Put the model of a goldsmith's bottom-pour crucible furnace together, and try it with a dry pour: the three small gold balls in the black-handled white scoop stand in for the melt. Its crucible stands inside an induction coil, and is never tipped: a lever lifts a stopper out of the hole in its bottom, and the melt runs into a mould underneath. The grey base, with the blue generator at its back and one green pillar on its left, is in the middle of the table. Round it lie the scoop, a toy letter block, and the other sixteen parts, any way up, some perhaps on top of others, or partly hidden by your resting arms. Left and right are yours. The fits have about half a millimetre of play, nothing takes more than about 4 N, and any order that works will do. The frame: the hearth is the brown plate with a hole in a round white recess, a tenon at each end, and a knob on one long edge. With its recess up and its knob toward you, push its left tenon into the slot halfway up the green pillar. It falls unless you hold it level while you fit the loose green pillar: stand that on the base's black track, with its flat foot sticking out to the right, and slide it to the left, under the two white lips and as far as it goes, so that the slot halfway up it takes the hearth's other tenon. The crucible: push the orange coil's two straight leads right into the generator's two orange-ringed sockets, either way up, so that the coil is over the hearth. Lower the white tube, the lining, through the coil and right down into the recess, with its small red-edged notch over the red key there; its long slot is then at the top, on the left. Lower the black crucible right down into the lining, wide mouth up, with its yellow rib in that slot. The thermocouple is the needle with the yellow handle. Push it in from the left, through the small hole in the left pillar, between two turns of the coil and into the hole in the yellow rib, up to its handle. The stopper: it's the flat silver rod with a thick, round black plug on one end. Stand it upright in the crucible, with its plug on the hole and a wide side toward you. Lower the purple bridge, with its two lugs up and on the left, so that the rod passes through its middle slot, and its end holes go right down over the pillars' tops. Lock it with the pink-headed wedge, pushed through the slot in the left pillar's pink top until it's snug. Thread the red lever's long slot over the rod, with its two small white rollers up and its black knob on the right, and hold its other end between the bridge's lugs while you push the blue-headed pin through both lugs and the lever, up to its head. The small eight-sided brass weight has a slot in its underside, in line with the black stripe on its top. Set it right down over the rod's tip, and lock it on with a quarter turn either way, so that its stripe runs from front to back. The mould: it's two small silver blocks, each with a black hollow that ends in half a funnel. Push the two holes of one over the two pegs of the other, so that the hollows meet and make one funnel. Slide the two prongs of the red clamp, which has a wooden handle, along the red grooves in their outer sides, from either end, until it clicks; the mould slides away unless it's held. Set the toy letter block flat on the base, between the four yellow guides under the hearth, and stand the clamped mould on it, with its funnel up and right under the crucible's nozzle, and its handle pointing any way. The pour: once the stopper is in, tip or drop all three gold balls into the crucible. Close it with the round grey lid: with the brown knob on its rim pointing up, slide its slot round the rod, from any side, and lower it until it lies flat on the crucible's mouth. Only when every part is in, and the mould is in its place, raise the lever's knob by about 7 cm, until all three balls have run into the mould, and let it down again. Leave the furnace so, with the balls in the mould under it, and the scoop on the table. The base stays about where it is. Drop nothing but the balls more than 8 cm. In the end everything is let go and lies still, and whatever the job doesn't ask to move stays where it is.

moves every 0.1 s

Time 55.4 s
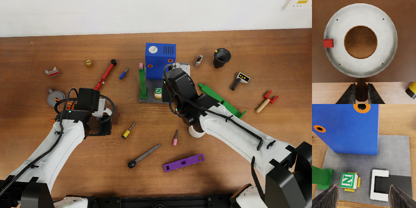C568 R515660334486569571599513507051 L450684298503598520600496505015

R518479488499483505500 L527482486500488495490
R518477487501483505500 L527486489500488496490
R517476485502483505500 L531485502502490498490
R516477482503483504500 L534484515504491501490
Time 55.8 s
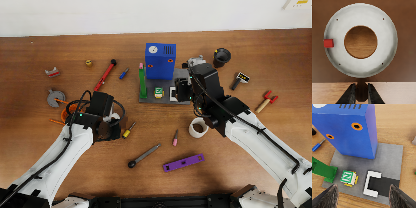C568 R523649331474565571596518519051 L460683293505599516599493511016

R515478481504483504500 L536483525505493503490
R514479480505483504500 L537485529506493504490
R512481478506482503500 L537486527506493505490
R511481476506482502500 L538487525507493505490
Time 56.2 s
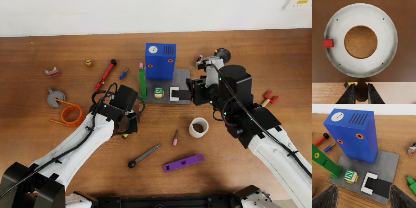C568 R530638325463557573593520532051 L474682299502598517599496512016

R505491482504485502500 L525487521507493504490
R503491482505486501500 L526488518507494504490
R504493479505486501500 L531489518508494504490
R508487476507486501500 L541490518509496504490
